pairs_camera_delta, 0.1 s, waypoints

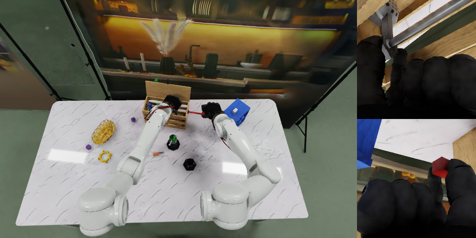R 154 -33 1356, -64 27 72, -19 85 -49, 16, tips 4 -132 190, 6 -170 191, 10 -130 121, 20 -128 110, 29 -125 98. L -8 -59 1370, 21 52 83, 12 -86 50, 24, tips -40 139 183, -38 183 183, -16 137 116, -2 136 108, 9 134 100. Camera 1298, 0 -50 -87

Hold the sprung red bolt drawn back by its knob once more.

R: position x=+0 y=+0 z=+0 rotation rx=+0.1 ry=+0.4 rz=+0.0 grip=-16 thumb thumb_x=+0 thumb_y=+0 thumb_z=+0 | L: position x=-20 y=-3 z=+1 rotation rx=+0.0 ry=-0.1 rz=-0.2 grip=-24 thumb thumb_x=+0 thumb_y=+0 thumb_z=+0 index index_x=+0 index_y=+0 index_z=+0
